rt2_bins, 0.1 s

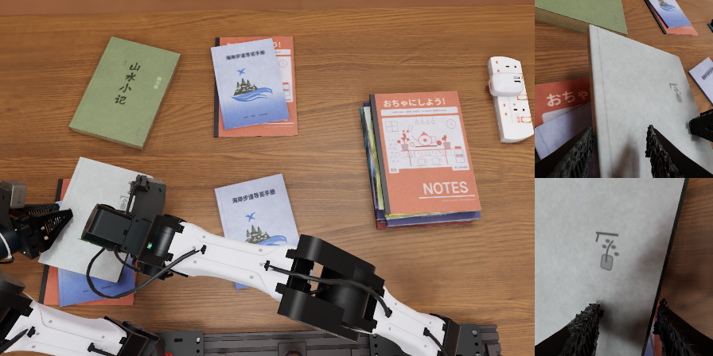R 224 288 69, 35 45 -82, -4 -87 -50, 37. L 250 413 89, 59 -60 -54, -40 -80 45, 37. Camera 32 35 897, 32 -1 -95, -3 -100 0

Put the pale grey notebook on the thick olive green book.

0 141 130 132 130 121 130 151 142 127 129 126 126 128 152
